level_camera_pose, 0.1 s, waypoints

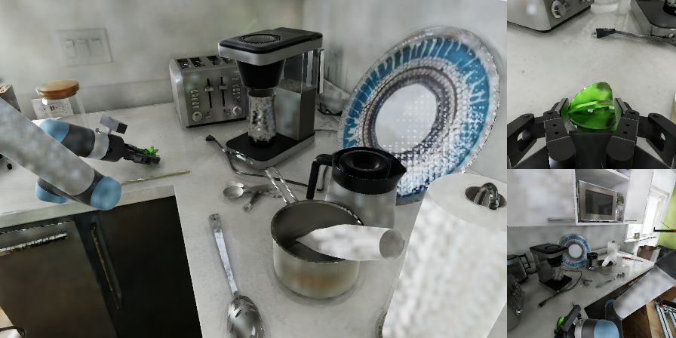R -329 509 918, 56 56 60, 73 0 -68, 54. Camera 534, -1 52 85, 100 3 0
R418627480556556560573500432054

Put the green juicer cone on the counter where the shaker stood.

R418627480557556560573500432085
